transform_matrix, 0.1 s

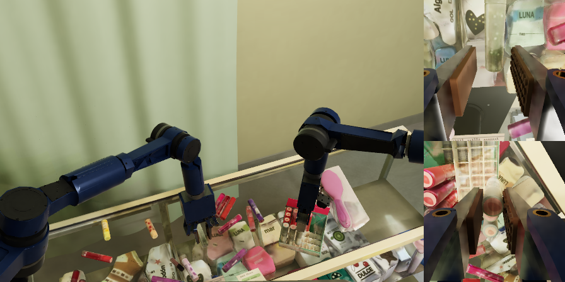R 505 -199 115, -2 1 -100, -94 34 2, 16. L 529 60 37, 2 -6 -100, 33 -94 6, 27. Camera -120 30 936, 76 0 -65, -1 -100 -2
right matrix: -0.343 -0.939 -0.015 0.505 -0.939 0.343 0.010 -0.199 -0.004 0.018 -1.000 0.115; gripper: 0.016
left matrix: 0.945 0.325 0.019 0.529 0.326 -0.943 -0.062 0.060 -0.002 0.065 -0.998 0.037; gripper: 0.027

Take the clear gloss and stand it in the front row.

right matrix: -0.343 -0.939 -0.016 0.506 -0.939 0.343 0.011 -0.199 -0.005 0.019 -1.000 0.114; gripper: 0.009
left matrix: 0.946 0.322 0.024 0.528 0.323 -0.944 -0.061 0.060 0.003 0.065 -0.998 0.036; gripper: 0.028
